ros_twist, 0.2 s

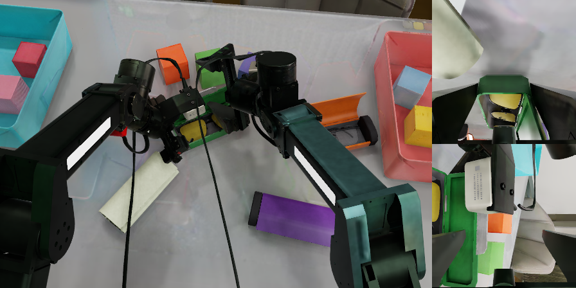R 626 64 118, 52 76 -39, 35 23 91, 97. L 560 117 18, 25 -43 -87, 86 51 0, 64. Camera 137 2 762, 48 4 -87, 8 -100 0

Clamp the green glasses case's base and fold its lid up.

right_twist: {linear: {x: -0.014, y: -0.010, z: 0.024}, angular: {x: 0.01, y: -0.02, z: 0.00}}
right_gripper: {position: 0.097}
left_twist: {linear: {x: -0.002, y: -0.002, z: 0.004}, angular: {x: 0.00, y: 0.00, z: 0.00}}
left_gripper: {position: 0.050}
